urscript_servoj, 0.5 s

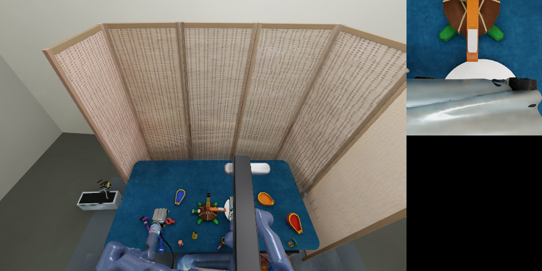R joints 90 -100 6 -100 25 98 -46, 432 -90 118, 5 24 -97, 100 2 6, 27, tips -33 84 129, -32 134 132, -28 83 92, -42 84 79, -72 97 93. L joints -23 -80 -4 -100 55 64 37, 343 343 65, 0 -31 -95, 100 -1 0, 58, tips 19 72 128, 16 149 129, 15 85 84, 29 85 71, 58 99 87. Camera -56 73 1302, 70 4 -72, 5 -100 0
servoj([1.5757, -1.7445, 0.1070, -1.7411, 0.4304, 1.7074, -0.8056]) # right
rq_move(178) # right
set_thumb([-0.033, 0.084, 0.129]) # right
set_index([-0.032, 0.134, 0.132]) # right
set_middle([-0.028, 0.083, 0.092]) # right
set_ring([-0.042, 0.084, 0.079]) # right
set_little([-0.072, 0.097, 0.093]) # right
servoj([-0.4058, -1.3879, -0.0771, -1.7382, 0.9585, 1.1096, 0.6413]) # left
rq_move(94) # left
set_thumb([0.019, 0.072, 0.128]) # left
set_index([0.016, 0.149, 0.129]) # left
set_middle([0.015, 0.085, 0.084]) # left
set_ring([0.029, 0.085, 0.071]) # left
set_little([0.058, 0.099, 0.087]) # left

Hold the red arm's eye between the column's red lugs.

rq_move(165) # right
set_thumb([-0.033, 0.085, 0.129]) # right
set_index([-0.032, 0.133, 0.132]) # right
servoj([-0.4015, -1.4435, -0.0712, -1.6805, 0.9672, 1.1139, 0.6396]) # left
rq_move(68) # left
set_thumb([0.019, 0.071, 0.128]) # left
set_index([0.016, 0.150, 0.129]) # left
